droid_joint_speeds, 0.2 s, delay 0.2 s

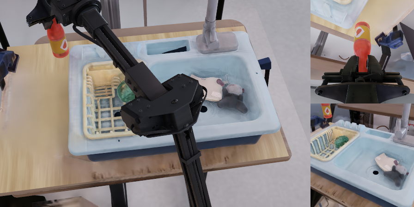R joints 28 24 -34 -2 70 1, 428 216 177, 45 22 -87, -45 89 -1, 18. Camera -196 120 722, 59 -9 -80, -16 -99 0

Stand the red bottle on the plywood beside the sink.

[0.07, 0.43, -0.30, 0.03, -0.06, -0.09, 1.00]
